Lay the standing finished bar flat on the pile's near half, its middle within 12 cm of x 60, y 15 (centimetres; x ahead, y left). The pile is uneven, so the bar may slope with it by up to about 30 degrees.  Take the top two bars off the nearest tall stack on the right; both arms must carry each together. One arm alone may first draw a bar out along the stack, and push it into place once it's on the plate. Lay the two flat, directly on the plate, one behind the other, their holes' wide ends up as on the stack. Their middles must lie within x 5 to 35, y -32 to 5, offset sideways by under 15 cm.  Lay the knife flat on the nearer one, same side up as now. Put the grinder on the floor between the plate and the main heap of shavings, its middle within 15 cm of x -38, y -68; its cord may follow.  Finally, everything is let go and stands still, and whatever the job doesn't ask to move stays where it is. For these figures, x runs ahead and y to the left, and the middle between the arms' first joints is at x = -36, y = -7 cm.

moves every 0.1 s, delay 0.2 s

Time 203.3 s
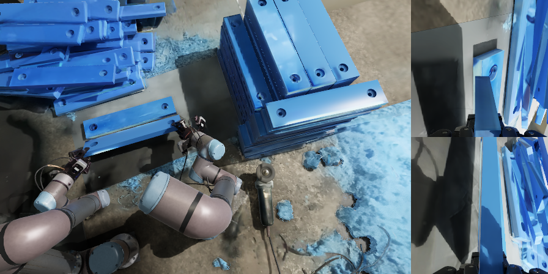C573 R468791351436555554482421559026 L367790320519556581482421559026

R496513498 L498513500
R496512498 L498512500
R497509498 L499510500
R497508498 L499509500
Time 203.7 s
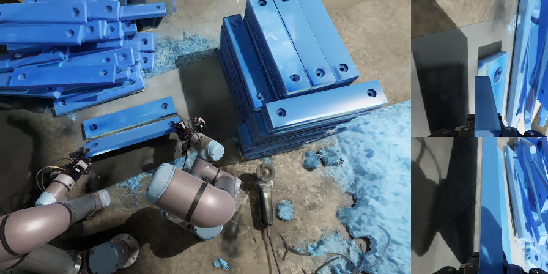C573 R467794351436555554482421559026 L366793319519556581482421559026

R497508498 L499508500
R497508498 L499508501
R498508498 L500507501
R498507498 L500507501
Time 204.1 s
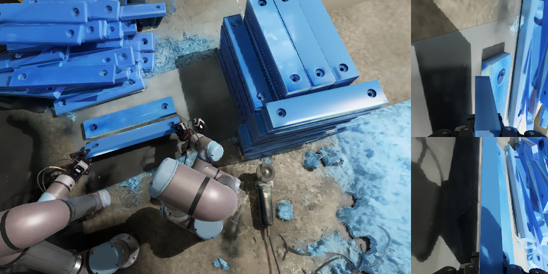C573 R467796351436555554482421559026 L365795319519556581482421559026

R498507498 L500507501
R498506498 L500506501
R498506498 L500506501
R498505498 L500505501
